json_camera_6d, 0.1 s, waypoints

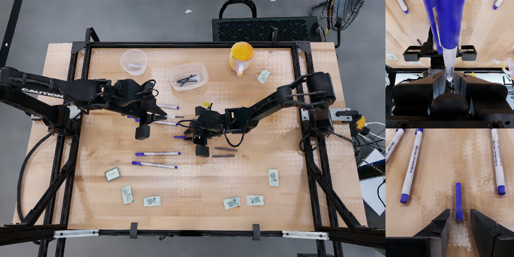R -21 26 997, -76 20 62, 0 -95 31, 19. L -96 -40 874, 76 21 61, 1 -95 31, 8. Camera 972, -1 -31 -95
{"right": {"position": [-0.021, 0.026, 0.997], "rotation": [-0.648, -0.233, -0.725, -0.004, -0.951, 0.309], "gripper": 0.019}, "left": {"position": [-0.096, -0.040, 0.874], "rotation": [-0.649, 0.226, 0.727, 0.013, -0.952, 0.307], "gripper": 0.008}}

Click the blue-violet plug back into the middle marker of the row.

{"right": {"position": [-0.021, 0.028, 1.002], "rotation": [-0.650, -0.234, -0.723, -0.003, -0.950, 0.311], "gripper": 0.020}, "left": {"position": [-0.096, -0.040, 0.875], "rotation": [-0.647, 0.226, 0.728, 0.016, -0.951, 0.309], "gripper": 0.000}}
